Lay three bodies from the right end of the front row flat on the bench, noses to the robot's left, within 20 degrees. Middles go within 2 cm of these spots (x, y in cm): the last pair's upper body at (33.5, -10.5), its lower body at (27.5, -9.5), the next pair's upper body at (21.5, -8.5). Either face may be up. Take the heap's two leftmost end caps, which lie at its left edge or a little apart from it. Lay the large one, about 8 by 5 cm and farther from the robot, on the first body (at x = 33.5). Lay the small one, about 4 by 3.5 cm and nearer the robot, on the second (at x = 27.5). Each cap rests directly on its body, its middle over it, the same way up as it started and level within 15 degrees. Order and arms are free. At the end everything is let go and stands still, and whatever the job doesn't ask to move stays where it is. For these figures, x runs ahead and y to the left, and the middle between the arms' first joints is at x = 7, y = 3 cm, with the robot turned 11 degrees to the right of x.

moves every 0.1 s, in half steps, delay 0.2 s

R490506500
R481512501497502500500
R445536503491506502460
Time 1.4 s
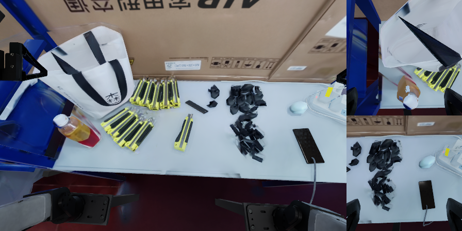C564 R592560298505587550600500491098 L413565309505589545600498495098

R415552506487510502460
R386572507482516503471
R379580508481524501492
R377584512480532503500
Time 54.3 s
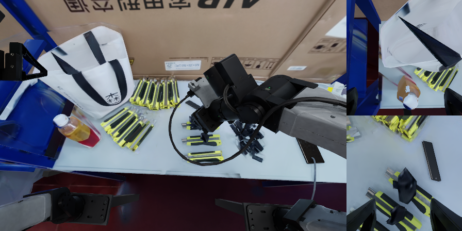C564 R519610304469589534576502565062 L413565310504589545600498495098

hold
hold
hold
hold
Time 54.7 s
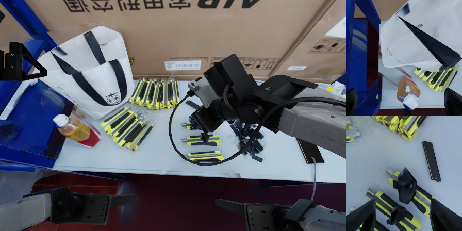C564 R519610304469589534576502565062 L413565310504589545600498495098

hold
hold
hold
hold
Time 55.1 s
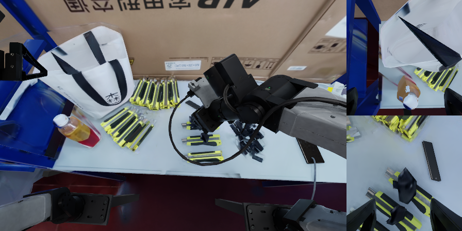C564 R519610304469589534576502565062 L413565310504589545600498495098

done
